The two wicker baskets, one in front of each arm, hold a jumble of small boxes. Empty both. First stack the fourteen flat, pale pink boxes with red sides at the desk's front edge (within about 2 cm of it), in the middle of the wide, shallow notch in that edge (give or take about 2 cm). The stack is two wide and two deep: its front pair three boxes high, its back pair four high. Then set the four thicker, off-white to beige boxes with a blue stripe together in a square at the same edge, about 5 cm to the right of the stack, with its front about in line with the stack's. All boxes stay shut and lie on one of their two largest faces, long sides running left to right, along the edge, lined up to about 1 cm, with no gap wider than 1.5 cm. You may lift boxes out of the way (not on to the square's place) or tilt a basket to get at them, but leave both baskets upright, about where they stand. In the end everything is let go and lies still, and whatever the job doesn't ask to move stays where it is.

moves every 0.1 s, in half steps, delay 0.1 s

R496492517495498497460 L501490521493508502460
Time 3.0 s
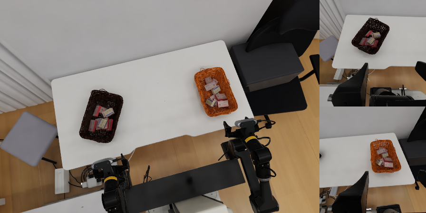C573 R592768319480560578598506521100 L445771277480570569596500528100

R490486535489498493460 L500480541486514507460
R484482574481496487472 L491472586475526510472
R480478606475494484491 L486466624470534511491
R482498634471494483500 L474486648469536507500
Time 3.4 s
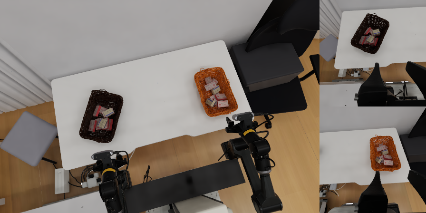C573 R590768326482569570598504521058 L444770284483578560598506519058

R487518647469494484500 L466508656470536505500
R497546647470494487500 L455538650473532502500
R503564641472494489500 L453558643476528498500
R510586628473496491500 L448580629478524499500
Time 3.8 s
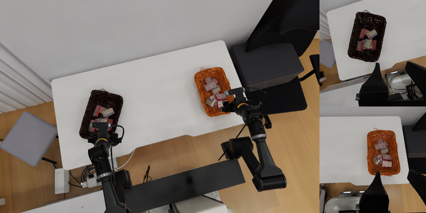C573 R589774347488585552597500524058 L439775308493589544600509498057

R516598619473498491500 L445592618480522497500
R522614602475498494500 L445612600480520497500
R527622591477498494500 L445618590484518496500
R528620573479500495500 L450620570486514497500
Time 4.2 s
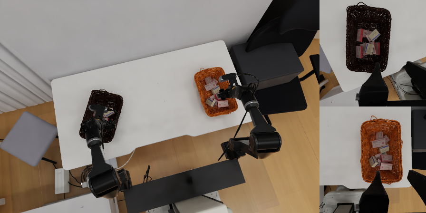C573 R591793365491594533597500525058 L430793325500596529599505484057

R529616560481500495500 L455620557486512497500
R525594543486500497500 L465596541490508498500
R520574529490500498500 L473576528492506498500
R512540519 L483540519
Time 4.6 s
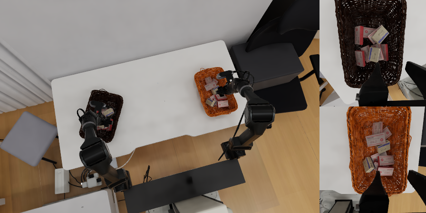C573 R595812372493598520597501525058 L424813332504598519597500477057

R506516516 L490516514
R505502514 L495500513
R503500511 L495498511
R503500511 L495498511
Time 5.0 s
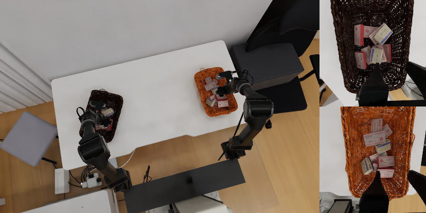C573 R596815373494598518597501525058 L423817333505598517597499475057

R504500509 L496498509
R504500507 L496498507
R503500505 L499498504
hold
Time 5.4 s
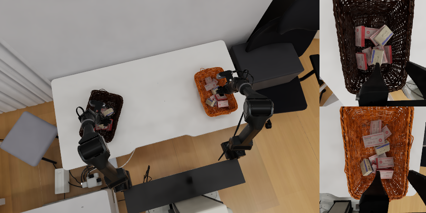C573 R596815374494598519597501525058 L423817334505598518597500476057

hold
hold
hold
R490508508498498493528
R482514516495494488528
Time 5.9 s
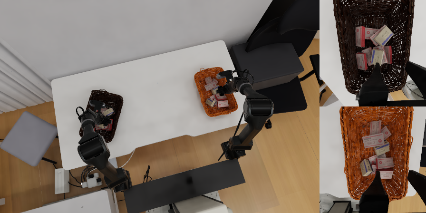C573 R596815375494598520597501525064 L423817334505598518597500476057

R457528543497490477515
R437536563500484467500
R423558570506484466500
R420574567511484470500
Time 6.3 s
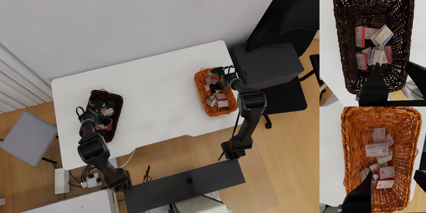C573 R589821383505598520594489531085 L423817334505598518597500476057

R452576544509490482500
R479568526504496491500
R501550515
R503540511
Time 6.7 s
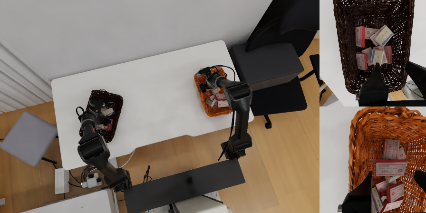C573 R582833390514596523591479536085 L423817334505598518597500476057

R504528509
R504522507
R505510505
R503504505
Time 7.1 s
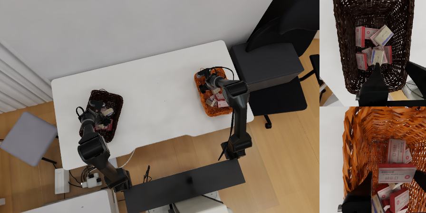C573 R582839391514596523591478536085 L423817334505598518597500476057

R503498505
hold
hold
hold
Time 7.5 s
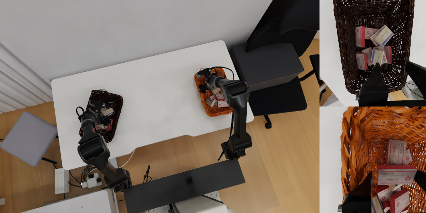C573 R582839391514596523591478536085 L423817334505598518597500476057

hold
hold
hold
R500500498500500500460
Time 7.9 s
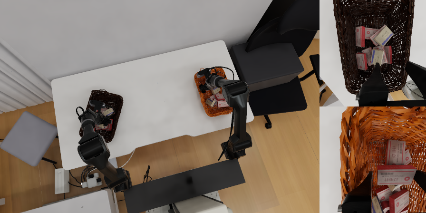C573 R582839391514596524591478536085 L423817334505598518597500476057

R500500498500500500460
R500500498500500500460
R500500498500500500460
R500500498500500500460
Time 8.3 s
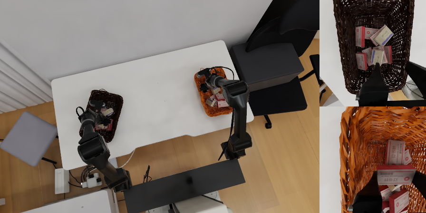C573 R582839391514596524591478536068 L423817334505598518597500476057

R500500498500500500460
R498490493498500501490
R494480490
R497444489496502501490
R501416488493504502490
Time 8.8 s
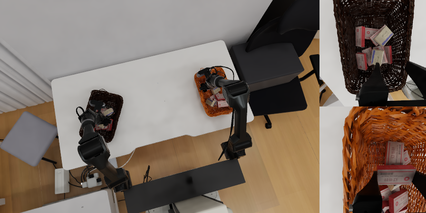C573 R582837392513596525591478536068 L423817334505598518597500476057

R467408465489506510490
R431410446488506516490
R395442423486506517490
R374472401484506517490
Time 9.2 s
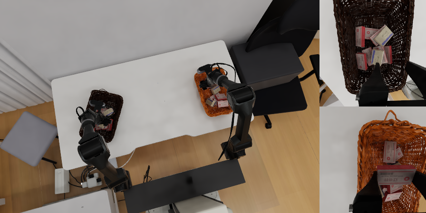C573 R576822388509597521593485533068 L423817334505598518597500476057

R377496381482506514490
R383502371481508512490
R393504365481508510490
R396506361480510507490
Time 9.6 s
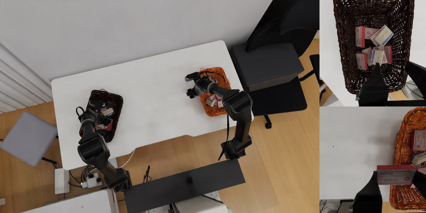C573 R556820371501599514595495532068 L423817334505598518597500476057

R395520365480510505490
R393530371480508505490
R394550377481508504490
R394564384481506502490
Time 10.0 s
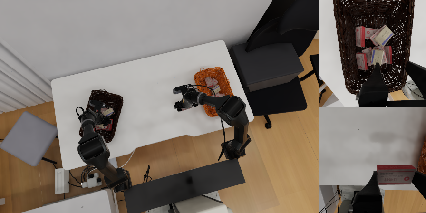C573 R538823351498600505596501529068 L423817334505598518597500476057

R394570388484508500490
R393572390487506503490
R409570391489506502490
R423566395490506500490
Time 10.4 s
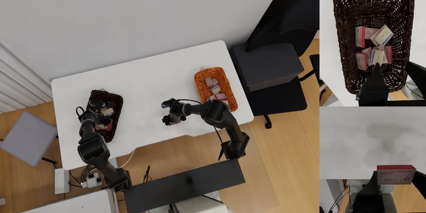C573 R522835332499600497596502526068 L423817334505598518597500476057

R447550415492504500490
R462536435494504501490
R476520461
R484508480
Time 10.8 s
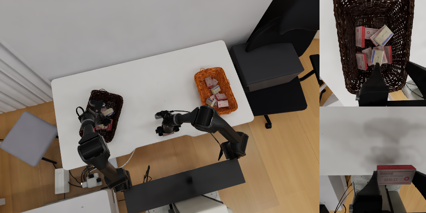C573 R515843320499600493597502525068 L423817334505598518597500476057

R490502489
R492502492
R494502490
R494502490
R496502493
